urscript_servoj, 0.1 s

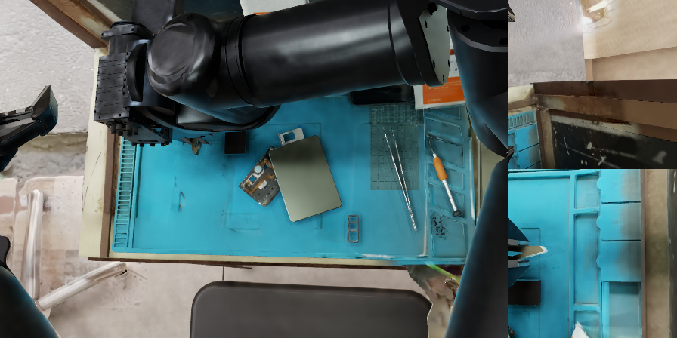R joints -72 -18 103 -100 -157 3 -75, 326 48 35, 0 1 -100, 0 -100 -1, 14. L joints 22 11 13 -160 30 82 10, 359 234 150, 81 -9 -57, -11 -99 -1, 107. Camera 145 -197 726, 18 23 -96, 3 -97 -23
servoj([-1.2653, -0.3079, 1.7986, -1.7527, -2.7483, 0.0473, -1.3165]) # right
rq_move(222) # right
servoj([0.3878, 0.1951, 0.2251, -2.7970, 0.5308, 1.4355, 0.1782]) # left
rq_move(0) # left

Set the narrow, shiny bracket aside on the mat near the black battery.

servoj([-1.2573, -0.3000, 1.8076, -1.7374, -2.7392, 0.0495, -1.3086]) # right
rq_move(255) # right
